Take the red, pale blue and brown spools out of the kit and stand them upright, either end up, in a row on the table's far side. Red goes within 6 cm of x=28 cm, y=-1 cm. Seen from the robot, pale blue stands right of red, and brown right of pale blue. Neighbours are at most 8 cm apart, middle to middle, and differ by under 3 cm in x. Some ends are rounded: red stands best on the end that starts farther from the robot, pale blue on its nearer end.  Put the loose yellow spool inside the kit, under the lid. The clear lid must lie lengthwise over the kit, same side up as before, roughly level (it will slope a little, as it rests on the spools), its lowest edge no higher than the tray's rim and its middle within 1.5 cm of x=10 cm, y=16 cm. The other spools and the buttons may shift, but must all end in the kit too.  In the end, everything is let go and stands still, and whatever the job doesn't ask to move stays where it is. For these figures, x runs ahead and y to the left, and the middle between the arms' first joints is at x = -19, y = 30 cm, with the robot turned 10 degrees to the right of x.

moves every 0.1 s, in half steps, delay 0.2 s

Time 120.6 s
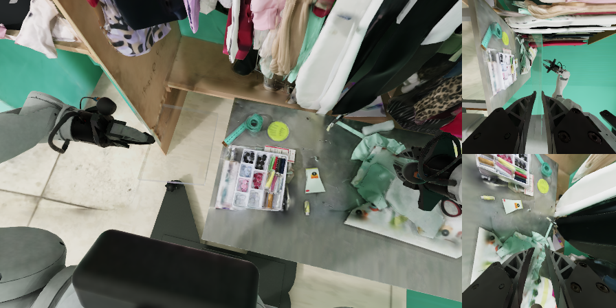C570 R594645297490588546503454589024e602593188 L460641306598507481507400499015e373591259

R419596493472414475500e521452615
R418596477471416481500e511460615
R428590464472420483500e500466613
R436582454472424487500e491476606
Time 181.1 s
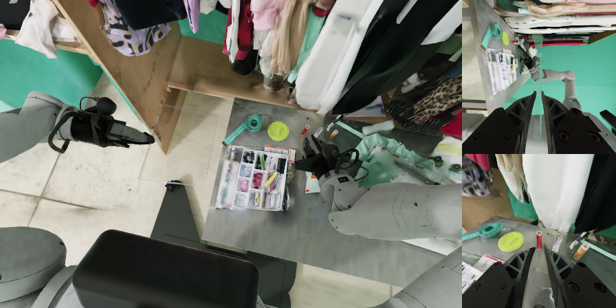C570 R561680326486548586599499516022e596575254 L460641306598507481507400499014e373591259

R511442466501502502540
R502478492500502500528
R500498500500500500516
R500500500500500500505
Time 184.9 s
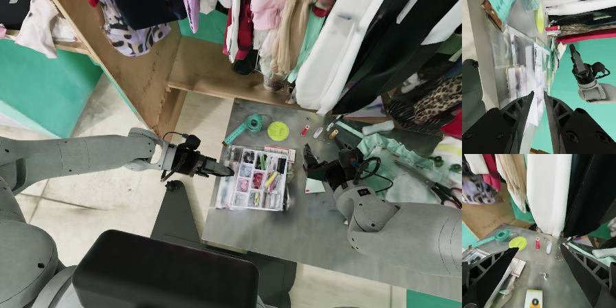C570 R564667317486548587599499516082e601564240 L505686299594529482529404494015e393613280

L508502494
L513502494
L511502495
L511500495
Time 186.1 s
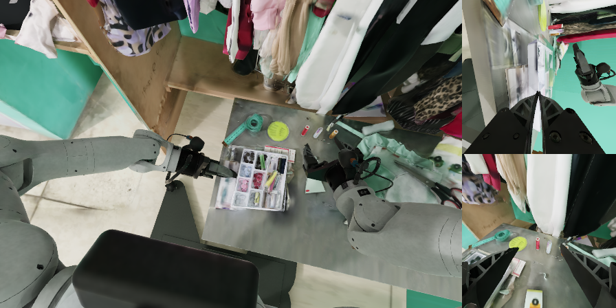C570 R564667317486548587599499516082e601564240 L508688299594530482530405495006e395615281

L501490497
L494484499
L496488498
L498494501
hold
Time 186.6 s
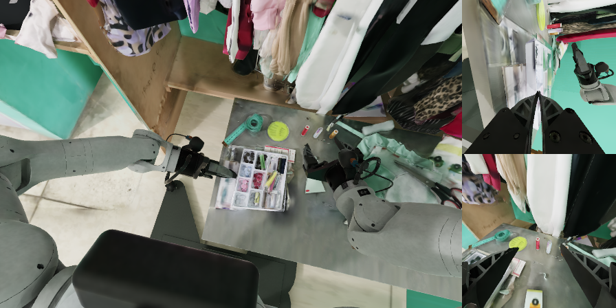C570 R564667317486548587599499516082e601564240 L508687298594530482529405495006e394614281

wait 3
L497498502
L494500502
L494502502
L494502502
L494504502
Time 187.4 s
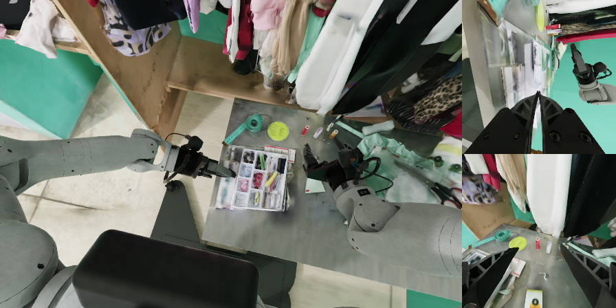C570 R564667317486548587599499516082e601564240 L507686298594529482529404495006e394614281

L493504500
L491504501
L491504501
L493506500
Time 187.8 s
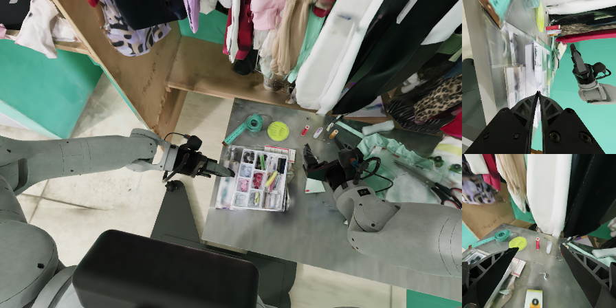C570 R564667317486548587599499516082e601564240 L506686299594529482529404495006e393614281

L493506500
L494504499
L493506497
L493508497
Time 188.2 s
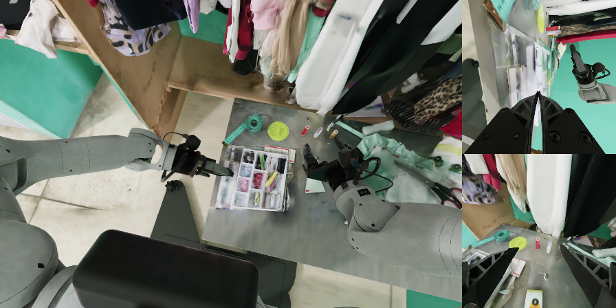C570 R564667317486548587599499516082e601564240 L505686299594529482529404495006e393614280

L493510497
L493510497
L495508496
L495508496
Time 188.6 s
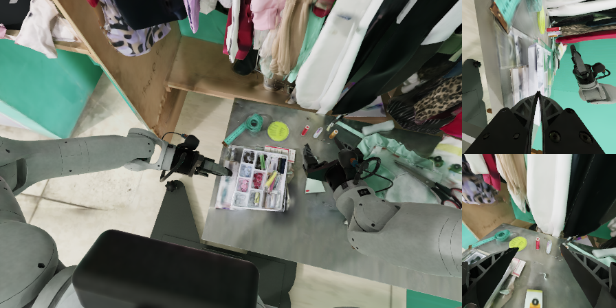C570 R564667317486548587599499516082e601564240 L504687300594529482529404495006e393614280

L495510496
L495510496
L495510496
L497508495
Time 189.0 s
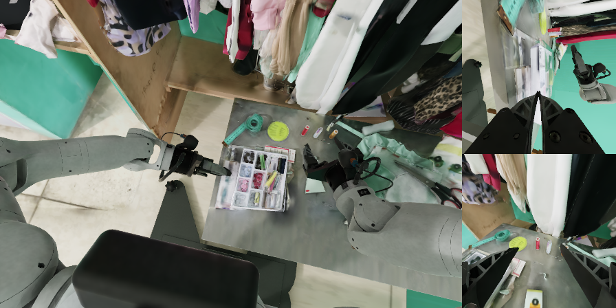C570 R564667317486548587599499516082e601564240 L504688300594529483529404495006e393614280

L497508495
L498508494
L499510496
L499510496
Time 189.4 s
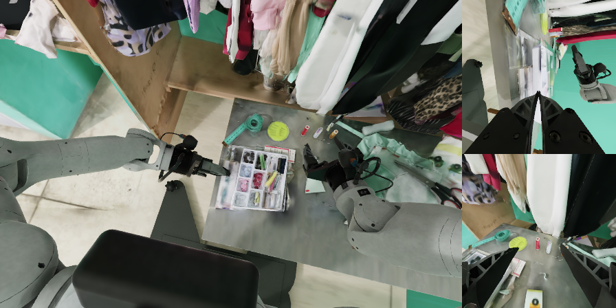C570 R564667317486548587599499516082e601564240 L503688300594529482529404495006e393614280

L497510495
L497510495
L498510497
L499510496
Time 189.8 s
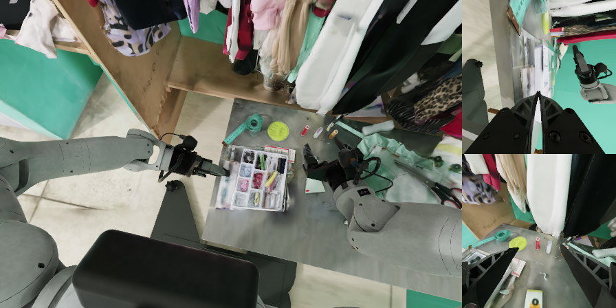C570 R564667317486548587599499516082e601564240 L503689300594529482529404495006e394614280

L499510496
L498510494
L499510496
L499510496
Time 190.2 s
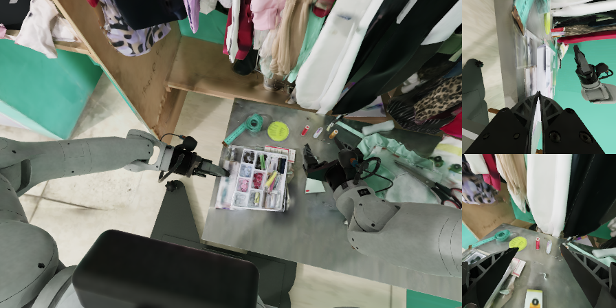C570 R564667317486548587599499516082e601564240 L502690300594529482529404495006e394615280

L499510496
L499510496
L499510496
L498512497
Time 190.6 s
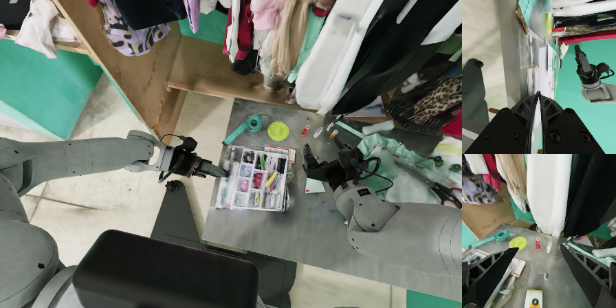C570 R564667317486548587599499516082e601564240 L502691300594529482529404495006e394616280

L498512497
L500500500500500500500
hold
hold
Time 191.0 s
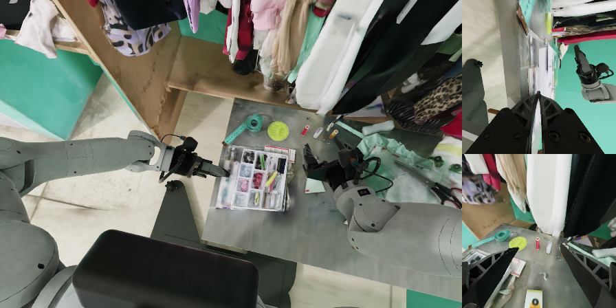C570 R564667317486548587599499516082e601564240 L503692300594528482528404495005e395616281

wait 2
L498504501
L497504499
L496504501
L493504500
L491504501
L490504499
L492504498
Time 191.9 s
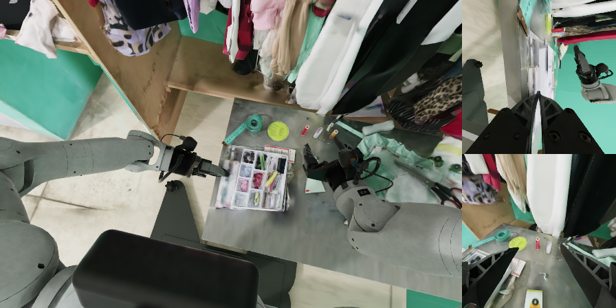C570 R564667317486548587599499516082e601564240 L502691300594528482528404495005e395616280

L492504498
L492504498
L492504498
L492504498
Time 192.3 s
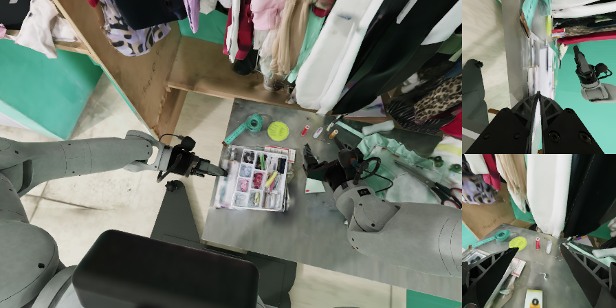C570 R564667317486548587599499516082e601564240 L501691301594528482528404495005e394616280

L490504499
L490504499
L492504498
L494504499
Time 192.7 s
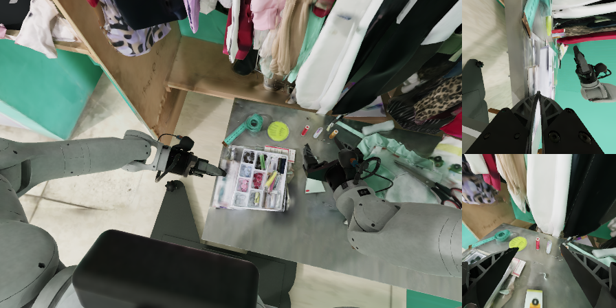C570 R564667317486548587599499516082e601564240 L500692301594528482528404495005e394615280

L496504498
L496504498
L496504498
L498504497
L499504498
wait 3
L499494498
L499484498
L493456500
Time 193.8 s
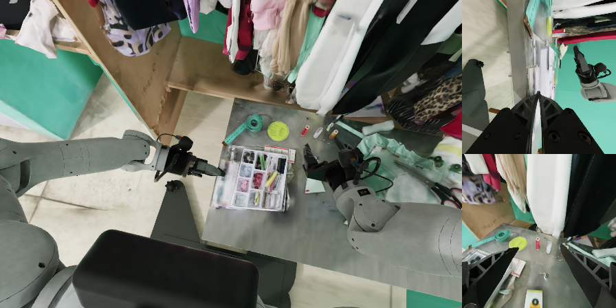C570 R564667317486548587599499516082e601564240 L499692301594528482528404495005e393614280

L489430502500500500500
L487408509502500499540
L489396512503500498540
L492400513503498498540
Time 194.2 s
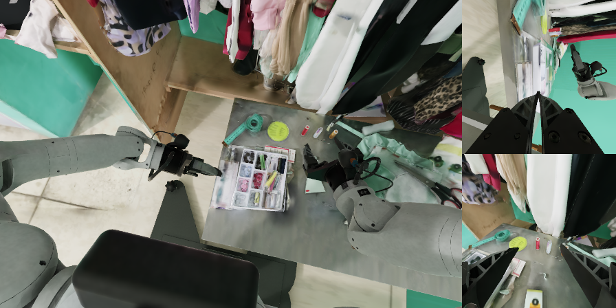C570 R564667317486548587599499516082e601564240 L497684299593530481530405496012e388609278

L492406510502498496540
L497442507502500496532
L503476508503500498516
L506490501
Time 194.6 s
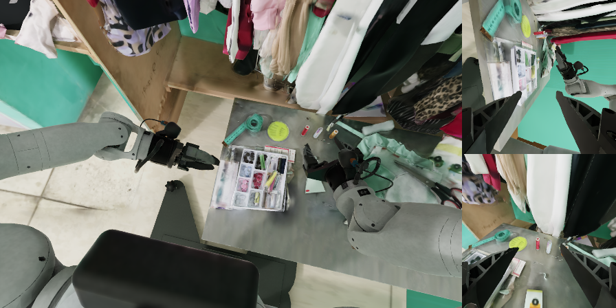C570 R564667317486548587599499516082e601564240 L494667300594530482530405495072e382600274

L506490501
L506490501
L504492502
L504494502
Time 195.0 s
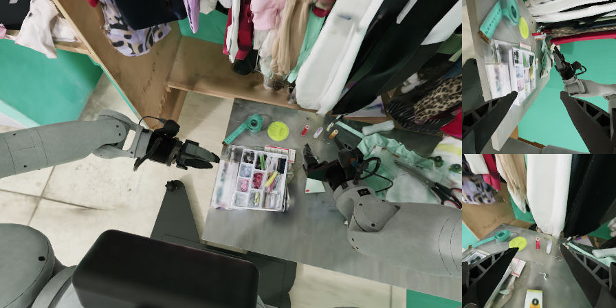C570 R564667317486548587599499516082e601564240 L494666301593531482530405494081e381599273

L504496502
L503496501
hold
hold
